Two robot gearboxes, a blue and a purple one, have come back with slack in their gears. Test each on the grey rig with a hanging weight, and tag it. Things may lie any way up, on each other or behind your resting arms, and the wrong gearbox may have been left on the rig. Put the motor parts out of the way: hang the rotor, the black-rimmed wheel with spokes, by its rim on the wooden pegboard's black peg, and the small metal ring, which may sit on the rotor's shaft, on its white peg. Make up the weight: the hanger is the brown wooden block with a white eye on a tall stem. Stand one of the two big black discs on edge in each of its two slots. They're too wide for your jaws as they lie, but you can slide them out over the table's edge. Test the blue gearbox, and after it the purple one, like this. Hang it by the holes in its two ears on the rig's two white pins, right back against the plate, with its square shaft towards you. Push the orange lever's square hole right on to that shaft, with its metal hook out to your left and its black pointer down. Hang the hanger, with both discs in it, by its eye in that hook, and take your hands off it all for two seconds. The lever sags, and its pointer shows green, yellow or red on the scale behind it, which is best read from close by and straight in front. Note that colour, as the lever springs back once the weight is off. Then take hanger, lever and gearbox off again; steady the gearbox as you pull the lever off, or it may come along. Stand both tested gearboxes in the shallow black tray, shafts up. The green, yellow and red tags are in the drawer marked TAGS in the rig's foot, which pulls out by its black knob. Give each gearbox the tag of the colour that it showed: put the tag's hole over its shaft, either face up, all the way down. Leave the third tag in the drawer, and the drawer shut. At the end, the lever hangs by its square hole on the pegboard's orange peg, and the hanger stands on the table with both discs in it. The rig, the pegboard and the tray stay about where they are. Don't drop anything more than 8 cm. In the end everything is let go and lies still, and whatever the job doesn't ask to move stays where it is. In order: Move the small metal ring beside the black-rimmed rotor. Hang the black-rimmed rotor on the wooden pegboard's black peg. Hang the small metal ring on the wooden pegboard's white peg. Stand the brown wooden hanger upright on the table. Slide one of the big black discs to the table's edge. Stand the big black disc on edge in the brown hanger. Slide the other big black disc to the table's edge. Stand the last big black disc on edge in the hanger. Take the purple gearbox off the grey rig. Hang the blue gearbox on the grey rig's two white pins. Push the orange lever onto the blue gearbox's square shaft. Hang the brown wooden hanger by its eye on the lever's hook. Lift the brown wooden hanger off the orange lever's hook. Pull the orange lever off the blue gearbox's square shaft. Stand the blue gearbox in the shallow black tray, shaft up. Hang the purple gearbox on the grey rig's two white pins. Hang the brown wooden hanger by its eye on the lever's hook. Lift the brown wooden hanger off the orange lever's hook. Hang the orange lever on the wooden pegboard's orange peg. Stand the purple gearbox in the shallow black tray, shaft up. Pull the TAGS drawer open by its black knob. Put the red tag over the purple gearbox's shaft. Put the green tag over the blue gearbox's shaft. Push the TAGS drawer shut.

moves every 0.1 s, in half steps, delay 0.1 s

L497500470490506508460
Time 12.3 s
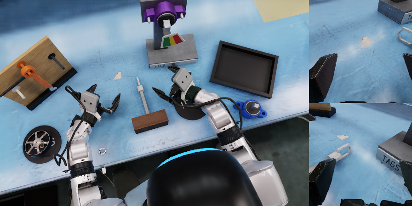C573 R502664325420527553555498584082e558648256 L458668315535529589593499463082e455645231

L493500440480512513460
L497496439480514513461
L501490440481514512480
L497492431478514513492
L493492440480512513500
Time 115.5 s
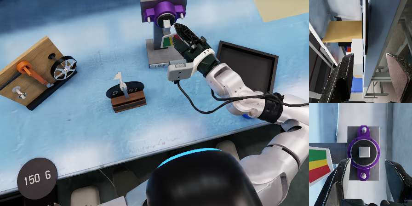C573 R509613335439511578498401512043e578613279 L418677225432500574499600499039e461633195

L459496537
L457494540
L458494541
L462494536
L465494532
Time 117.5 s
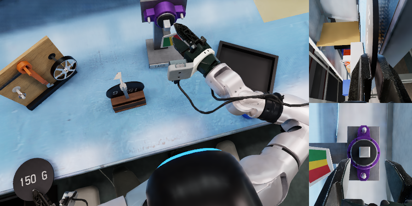C573 R509613335439511578498401512043e578613279 L407670237432507573504600493004e456626192

L539426572498514493497
L548438577494518492497
L533452556499514498497
L534452554497514497497
L539452556493514494497
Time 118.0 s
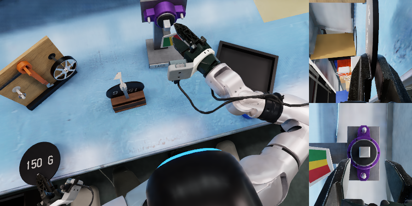C573 R509613335439511578498401512043e578613279 L415660248440520577513598485004e456616186

L550442569492518490497
L536452551499514496497
L535450550499514496497
L539452556494516492497
L547444566492518490497
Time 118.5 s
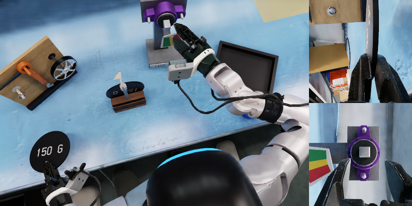C573 R509613335439511578498401512043e578613279 L423654257449534579521594473004e453610187

L549444566494520484497
L547446566493522480497
L544452563494528476497
L540456560495528472497
L534462552497530470497
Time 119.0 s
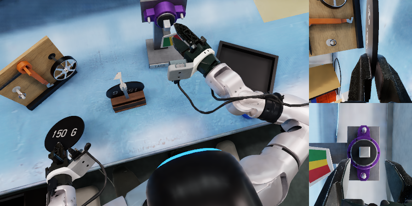C573 R509613335439511578498401512043e578613279 L432647269470552580531584456004e446606192

L530462551499530471497
L522470543499530473497
L518470542499530471497
L515474539499528471497
L515474539500528469497
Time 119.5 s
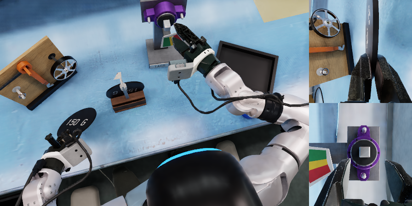C573 R509613335439511578498401512043e578613279 L438645277502563577540570441004e440605198

L515478537500526469497
L516480535498526468497e473502547
L516484533491524469497
L516486533490524468497
L515492531485524469497
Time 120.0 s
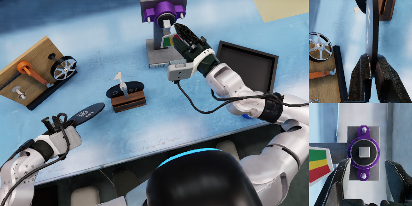C573 R509613335439511578498401512043e578613279 L442643284533566567541554427004e434605209

L515494531485522469497
L513500528480520472497
L514508524476520473497
L515514522472520474497
L512516519471518476497
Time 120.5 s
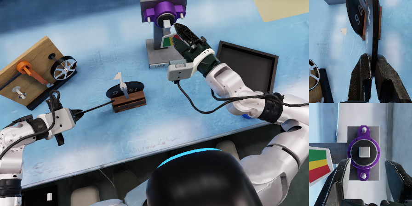C573 R509613335439511578498401512043e578613279 L447643290559565547534533412004e430606224

L502508515483510487497
L501504513491504494497
L506496516499502498497
L512488524505502497497
L510486525506502500497
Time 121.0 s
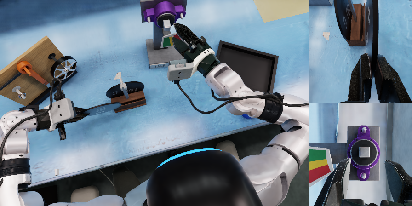C573 R509613335439511578498401512043e578613279 L449648291570565531529514405004e430613233

L512486526507502498497
L512486526505502497497
L507486522506502500497e500488516
L501484521508500502497e497484512
L501482519511498499497
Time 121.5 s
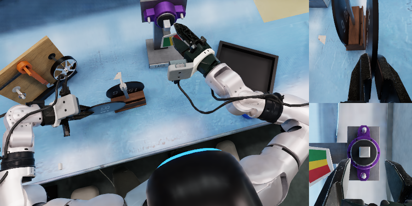C573 R509613335439511578498401512043e578613279 L451649292571565526527510404004e431614236

L501478519513498499497
L499476520513498499497
L499476520513498499497
L500480516511500499497
L501488511508500500497
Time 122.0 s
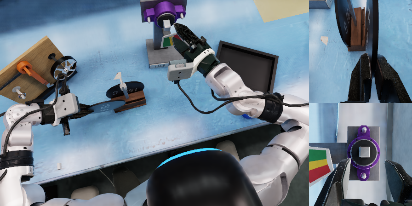C573 R509613335439511578498401512043e578613279 L452648294572564528527512404004e430613237

L500492506
L501496502
hold
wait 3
L519500507496500499497
L536502513494500499497
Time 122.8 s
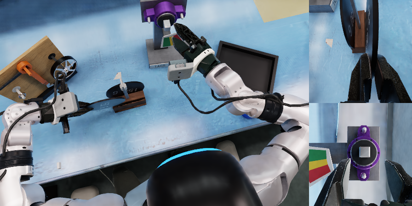C573 R509613335439511578498401512043e578613279 L452646295572563530527515405004e431613237

L549504519492500498497
L549510517490500498497
L532508510492500500497
L525510508493500502497
L523510508
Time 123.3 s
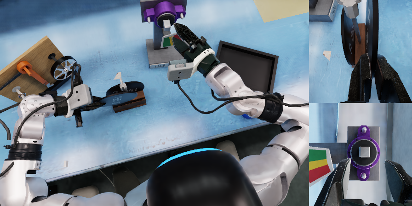C573 R509613335439511578498401512043e578613279 L461646298573562528527511404004e431613240

L527510509496500501497
L519508505
L515508504
L513508505
L517506506
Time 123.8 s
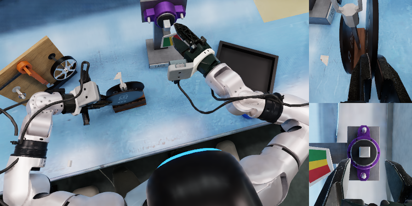C573 R509613335439511578498401512043e578613279 L465646300574562527527508404004e432614242

L517506506
L517508504
L512508503
L506506501
L501504502
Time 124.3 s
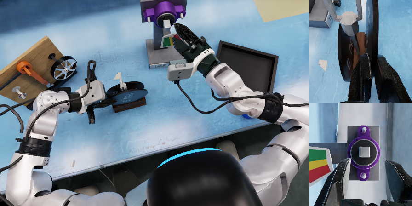C573 R509613335439511578498401512043e578613279 L468647301574562526528508404004e432615243

hold
hold
L500504500
hold
hold
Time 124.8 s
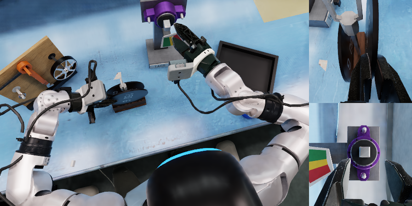C573 R509613335439511578498401512043e578613279 L468647301573563526527508404004e432615243

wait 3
L500500500
L498502500498500500497
L498506501
L498510501
L497514503498498500497
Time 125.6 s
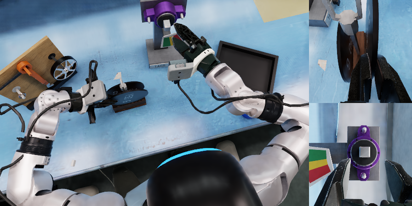C573 R509613335439511578498401512043e578613279 L468648301573563526527508404004e432615244

L498514501
L498516501496500499497
L497518503
L497518503494500499497
L496512501
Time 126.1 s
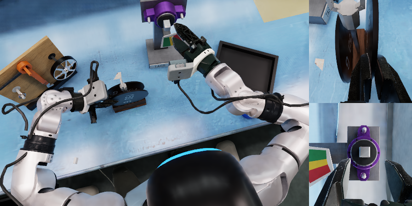C573 R509613335439511578498401512043e578613279 L468651301574563524527506404004e433617245

L496506499
hold
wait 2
R489504512
R477508525502498500500
R476508531 L498512501
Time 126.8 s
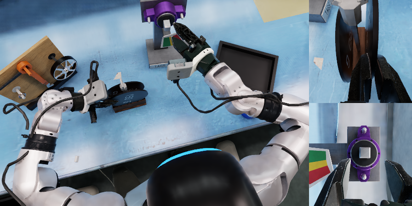C573 R508613336439511578499401513043e577613280 L468652302574563524527505404004e434617245

R480508528 L498524501496500499497
R484502521 L499528504494500499497
R485500517 L500526502
R489500512 L500520502496500501497
R490498508 L500512502
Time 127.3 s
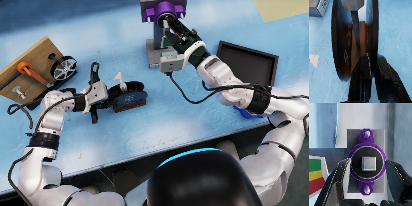C573 R505615341438511578498401512043e573615283 L468657302574563523528502404004e435619247

R493498502 L500508502
R494496500 L502504500
R496496499502500500460 L502502500500500500514
R496496499502500500460 L502502500500500500510
R498496500500500500471 L502502499498500500506
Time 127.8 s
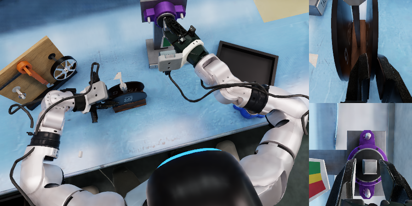C573 R504615342438510578498401512022e572615284 L468657302574563522527501404010e435620247

R498498500500498500485
R498498500500498500485
R500498500500500500485
R502496484 L479482493
R505496466 L458462487
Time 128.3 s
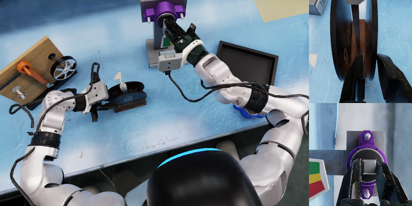C573 R504615342438511578498401512016e572615284 L467658302574564521527500404014e435619247

R503494466 L459460490
R504494460 L455454490507492496500
R506494454 L446452486512484495500
R503494464 L459462490512486495500
R506498470490500499490 L478472496517482492524
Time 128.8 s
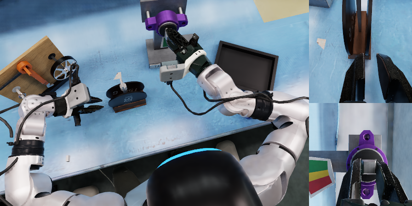C573 R505614334438512578498401513016e574615282 L456651298572564527533502406014e432615241

R508498475482502499490 L481482501521472491524
R512492476473502501490 L473484499525462492513
R513488481468504502490 L476480504529462491500
R514488485464504503490 L476476506531462491500
R514490487462504503490 L476474506531462491500e498478450
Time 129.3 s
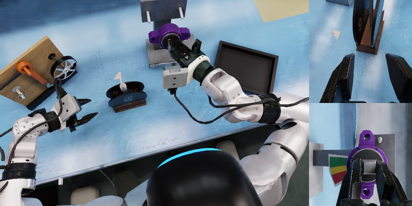C573 R507617329440532574495407536016e575613282 L451651296566556551555512417037e430613229

R514494487463504501490 L474474506531462493500e501478455
R513492489463506501490 L476476506529462493500
R517496490463506501490 L474480506529462491500
R517500490461506500490 L469478507529462493500
R518506488461506500490 L467480508529460493500
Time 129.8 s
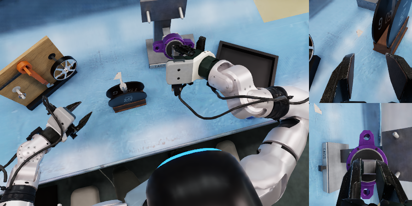C573 R509619324442555560495424565016e574609284 L445649295549541577577522440037e431611219

R519506488461508500490 L469482509529460493500
R522514485461508500490 L469484509527462492500
R525518482459506500490 L467488508526462496500
R529528476459506500490 L465492508524462496500
R532534473459506500490 L465494508524462496500
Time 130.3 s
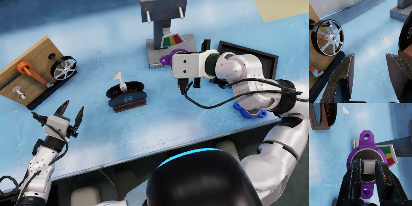C573 R514624319446574540497450587016e574606284 L439647297524522595592526471037e433616214

R535546470463506499490 L467494506522466495500
R536552466467504500490 L471496507517468496500
R530544471475502500490 L474500504513474497500
R528542472481500501490 L476504504511476499500
R528544470485500502490 L476506504511476499500
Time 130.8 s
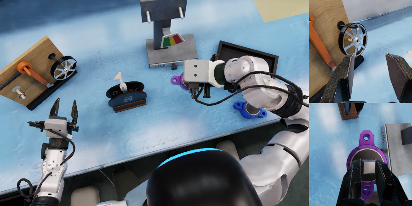C573 R522636311449584519500478597016e579609280 L433646300500505600597524499037e437624213

R531554467484502500490 L476504506511476499500
R518530480491500502490 L483506502506484500500
R518530480491498502490 L483506504506482500500
R525542475487498501490 L480506505509480498500
R534556465482500499490 L479506509511476497500
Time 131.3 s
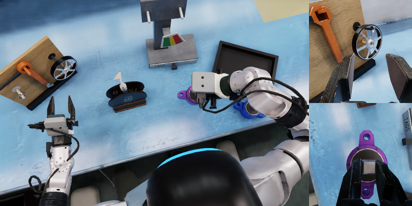C573 R528647304449586508502491600016e584613272 L429645302484497599596521516037e440629215

R520534480489500501490 L484508504507484498500
R514538487496500501490 L482506506509480498500
R511548488496498501490 L475504508511476497500
R514554487494498500490 L479504509511476499500
R506530493e501518488 L474504512513474497500
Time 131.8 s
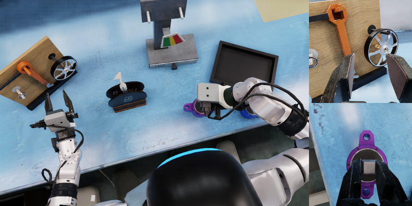C573 R533659299450586500503502600016e587615266 L424645305467488594593515535037e443636220

R500510498 L471504515517468496500
L479506509511478499500
L478504505508478500500
L478502507510478501500
L479500509513476499500
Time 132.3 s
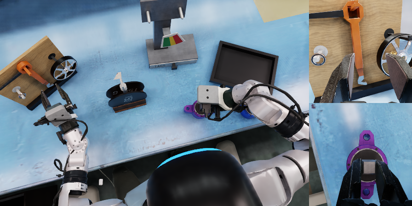C573 R534661299449586500503502600016e587617265 L419645309449480584584507553037e448641227

L487504503506486500500
L491504502504490501500
L491502504506488500500
L492500508508486500500
L490502508508486500500
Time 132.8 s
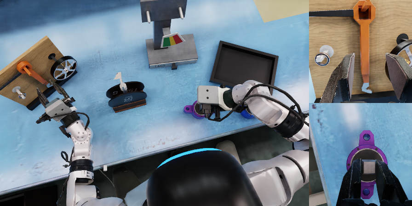C573 R534661299449586500502502600016e587617264 L416645311438476575577501564037e451643234

L490502506506486500500
L495502503504492501500
hold
L504502501
L508500502
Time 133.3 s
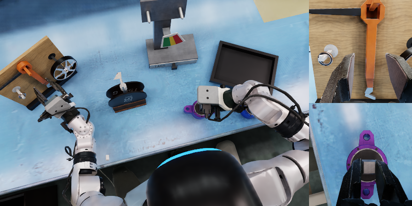C573 R534661299449586500502502600016e587617264 L413646312432473568571498570037e453643239

L510500502
L510498502
L508500502
L504500501
hold
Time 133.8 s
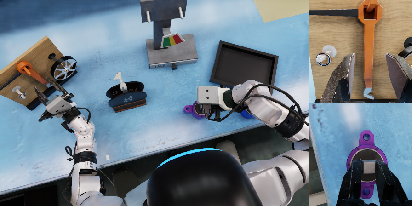C573 R534661299449586500502502600016e587617264 L414645312433473569572498570037e453643239

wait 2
R500514500
R500526500
R500530500499500498490
R500526500
R498520500
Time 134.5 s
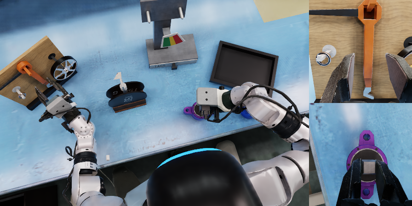C573 R534664298450586499502502600016e587619264 L414645312433473569572498570037e453643239

R498514501
R498508500
R498504500
R498504500500500500522
R498504500500500500522
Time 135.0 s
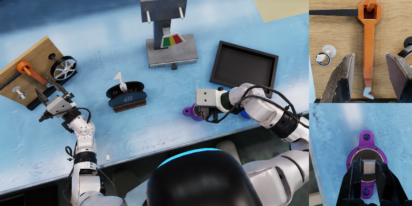C573 R534666298450587499502502600018e586620264 L414645312433473569572498570037e453643239

R500504500498502500517
R500504498
R500504498
hold
hold
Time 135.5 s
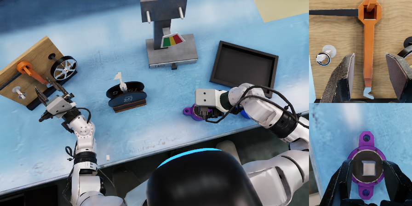C573 R534667298450587499502503600037e586619264 L414645312433473569572498570037e453643239

R513472499
R523446500
R546434499500504502540
R560438499501510504540
R571454504503514505529
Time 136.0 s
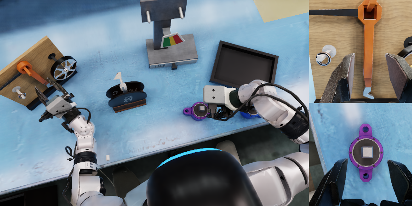C573 R540660298452588499505504600061e589614261 L414645312433473569572498570037e453643239

R573460515509516504510
R567470519509514504500
R572482518510514502500
R576494518508516500500
R576500511506516500500
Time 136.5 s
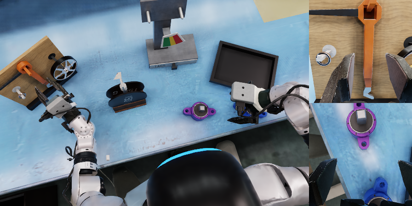C573 R556656298449586505518504598080e592611250 L414645312433473569572498570037e453643239

R574510511504516499500
R573520506504516499500
R569524505502514499500
R547516502500510498500
R539516500500508498500
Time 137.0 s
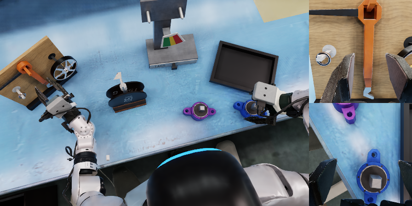C573 R571659299451586513529502596080e592613244 L414645312433473569572498570037e453643239

R533516498500506500500e502490499
R535518499500506500500e502488500
R529514499498506500500
R521510499
R519508499500504500500
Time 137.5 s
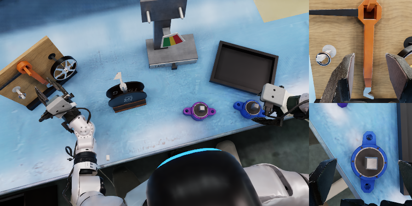C573 R578663299452586516534502594080e592613244 L414645312433473569572498570037e453643239

R516506500
R517508498500504500500
R519508499
R515508498
R511504497
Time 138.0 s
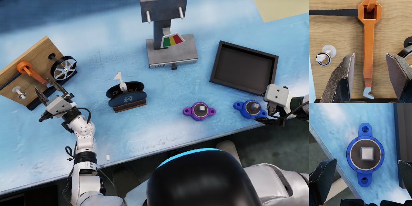C573 R581665300452586518536501593080e592614244 L414645312433473569572498570037e453643239

R505502495
R503500497
hold
hold
hold
hold
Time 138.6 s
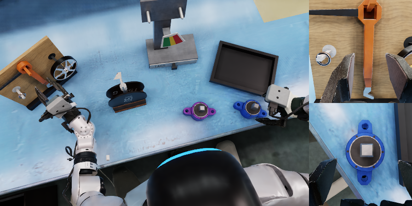C573 R582665299452586517536501593080e592614245 L414645312433473569572498570037e453643239

hold
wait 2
R491516504
R482532506
R480542505
R484546500
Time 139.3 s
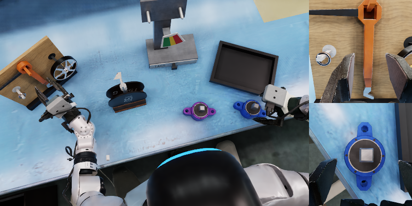C573 R580668300452586518536501593080e592615245 L414645312433473569572498570037e453643239

R488538499
R490532499
R494524500
R494518500
R497512497
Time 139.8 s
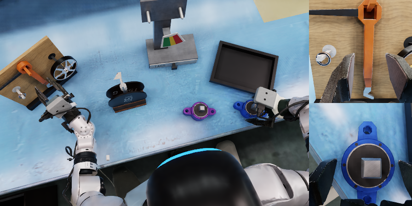C573 R578674300452586517536502593080e591619246 L414645312433473569572498570037e453643239

R499508498
R498504500500500500460
R498504500498500500460
R498502500500500500460
R498502500500500500460
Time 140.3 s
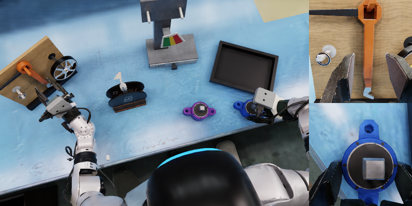C573 R578675300452586517536502593060e591619247 L414645312433473569572498570037e453643239

R498502500500500500460
R498502500500500500460
R496472499
R494440500
R472418513515494500490
